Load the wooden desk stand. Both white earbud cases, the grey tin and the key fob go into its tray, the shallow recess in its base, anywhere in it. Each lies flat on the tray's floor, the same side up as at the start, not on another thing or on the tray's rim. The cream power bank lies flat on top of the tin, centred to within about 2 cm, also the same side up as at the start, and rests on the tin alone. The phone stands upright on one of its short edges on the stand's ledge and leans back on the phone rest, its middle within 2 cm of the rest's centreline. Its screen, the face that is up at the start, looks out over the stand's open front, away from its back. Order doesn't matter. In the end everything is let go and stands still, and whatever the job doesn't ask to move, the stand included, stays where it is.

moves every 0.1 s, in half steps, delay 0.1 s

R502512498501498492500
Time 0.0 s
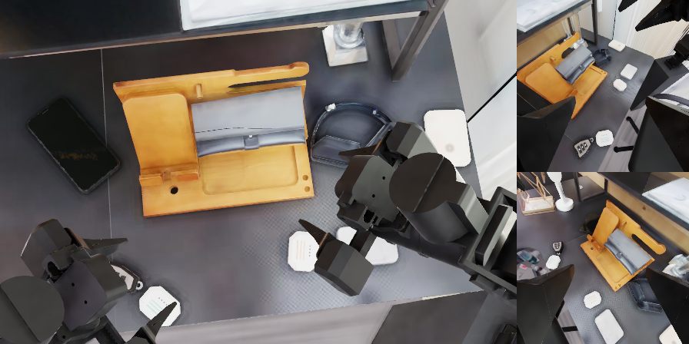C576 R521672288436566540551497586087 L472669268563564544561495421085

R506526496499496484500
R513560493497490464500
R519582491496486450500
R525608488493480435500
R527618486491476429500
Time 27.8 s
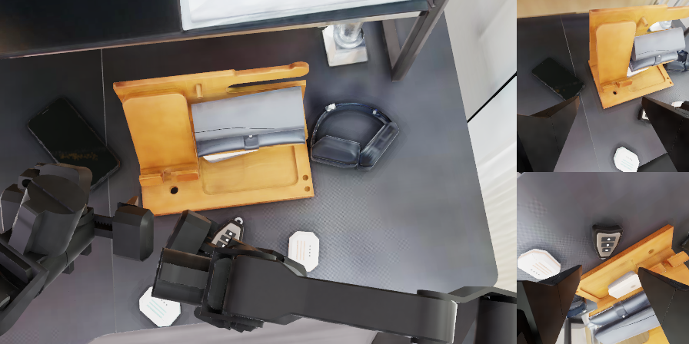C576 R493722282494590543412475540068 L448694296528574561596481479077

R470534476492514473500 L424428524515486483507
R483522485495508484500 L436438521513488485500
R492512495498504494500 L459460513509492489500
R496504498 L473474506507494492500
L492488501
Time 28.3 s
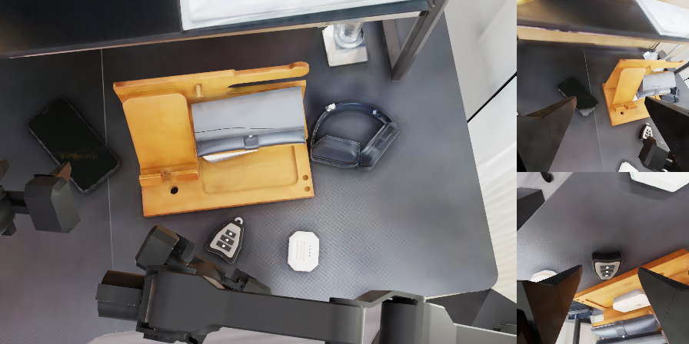C576 R487728277512591539413491548068 L433680301530564571595471487083

L496496502
hold
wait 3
R503512508497500490500
R507524513495500482500
R511530519495500484500
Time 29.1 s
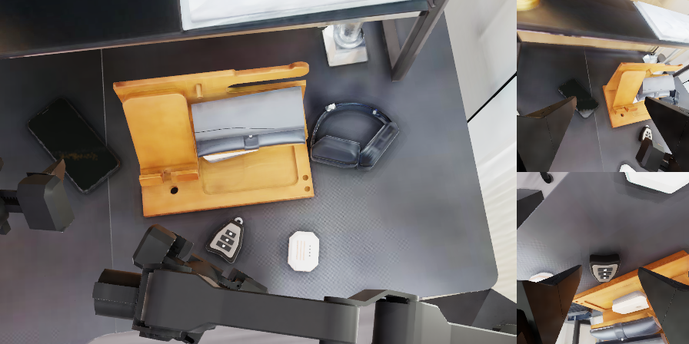C576 R486729277513591539413492548068 L431678301530562573595470487083

R509532517497500488500
R503528514
R503524510
R502514506
R502504502
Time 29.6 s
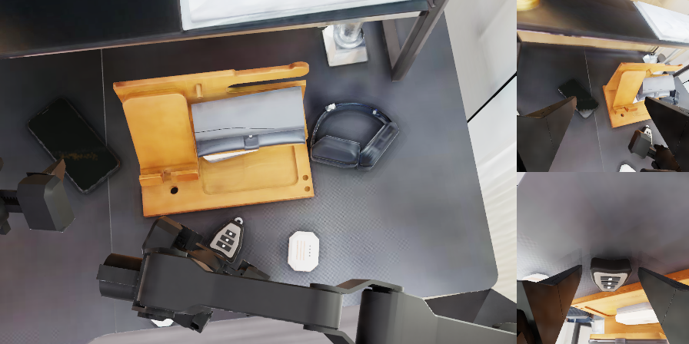C576 R489736281522591536413502549068 L431678301530562573595470487083

R500498502500500502469
R500500500500500500469
R502498500500500500483
R500498500500500500492
R500498502500500500492
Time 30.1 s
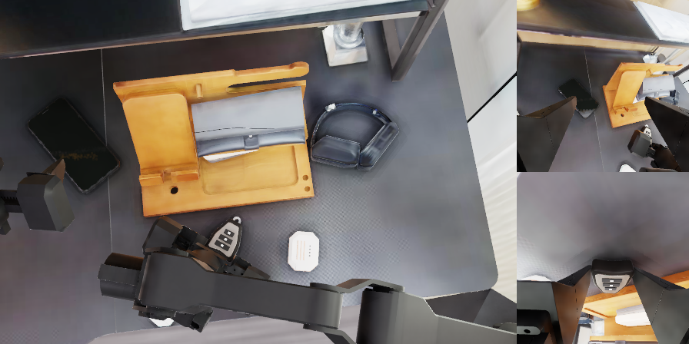C576 R489737281522591536413502549045 L431678301530562573595470487083

R500500500500500500492
hold
hold
hold
hold
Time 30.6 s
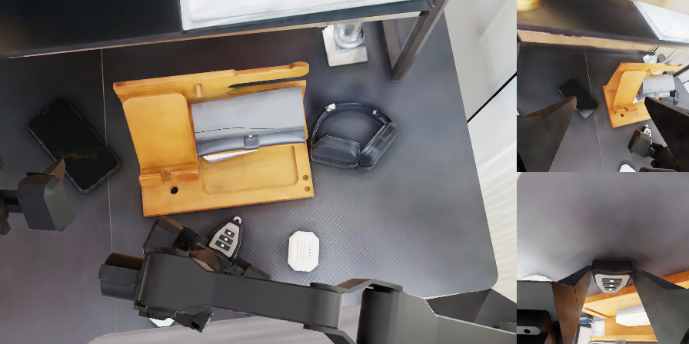C576 R489737281522591536413502549045 L431678301530562573595470487083

R500484500
R498470496500498502490
R510448503500490502490
R523436512498484500490
R551456536498462498490
R549484536500464498490
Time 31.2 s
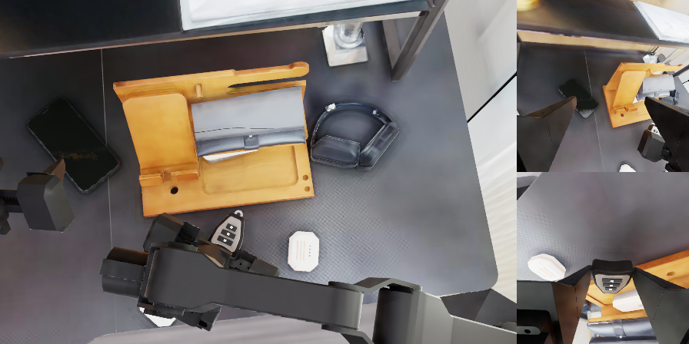C576 R492726283518591537409502540045 L431678301530562572594470487083

R567500549502450500490
R581496564504440500490
R592494577506430498490
R557512574506454498490
R525528566504476500490
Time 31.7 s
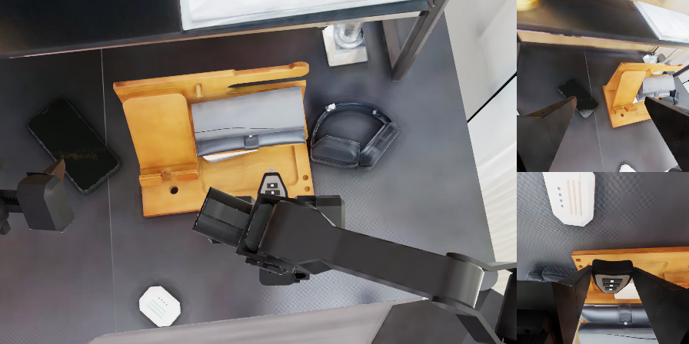C576 R509724298501591542400502498045 L431678301530562572594470487083

R504528548502492502490
R500522532
R497510514
R498502504
hold
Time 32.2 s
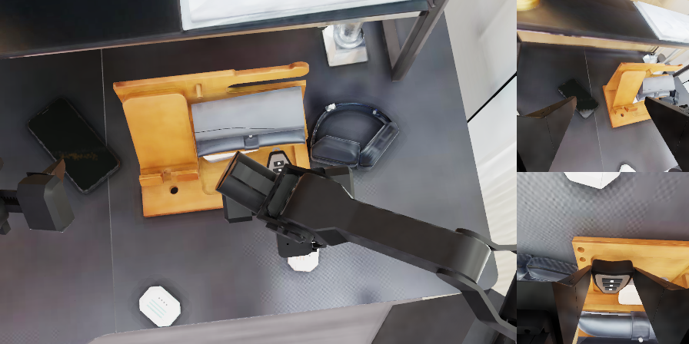C576 R512730308496591542401501487045 L431678301530562572594470487083

hold
hold
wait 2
R499504510
R498506520
R498512530
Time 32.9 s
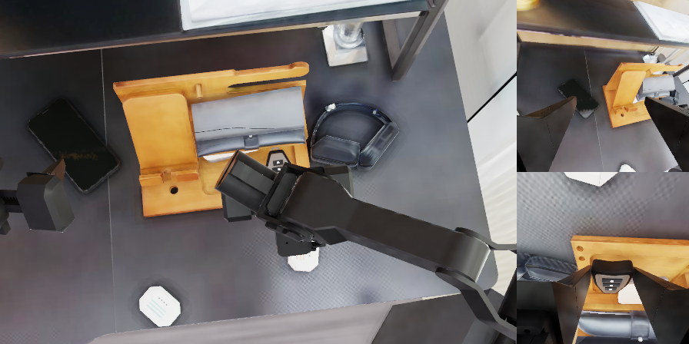C576 R512730308496591542401501487045 L431678301530562572594470487083

R497512538
R498514532
R498516524
R499514516
R497512510
